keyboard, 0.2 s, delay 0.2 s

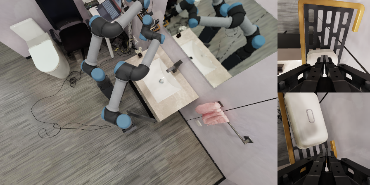R 164 1034 1036, 34 75 57, 82 -53 21, 1. L 64 1028 1182, 27 96 -11, 80 -16 58, 1. Camera 1848, 0 96 30, 100 0 0

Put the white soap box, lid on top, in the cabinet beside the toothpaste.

R> x1 L> x1
